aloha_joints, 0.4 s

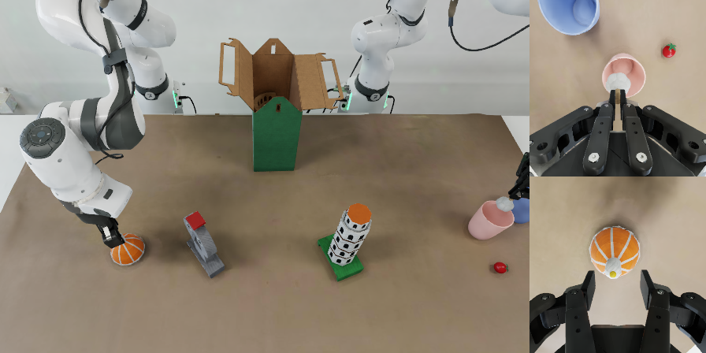R joints -7 23 11 -94 -4 116 -111, 663 -358 116, -1 1 -100, 89 46 -1, 51. L joints 14 13 -1 -98 0 110 -59, 599 591 178, -1 -1 -100, 97 -25 -1, 9. Camera 1045 -31 878, -58 3 -81, 2 100 2
[0.238, 0.233, -0.011, -1.705, -0.003, 1.926, -1.034, 0.10, -0.119, 0.407, 0.196, -1.636, -0.064, 2.024, -1.938, 0.58]

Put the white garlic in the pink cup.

[0.244, 0.269, -0.012, -1.664, 0.001, 1.933, -0.982, 0.00, -0.119, 0.407, 0.196, -1.636, -0.064, 2.024, -1.938, 0.57]
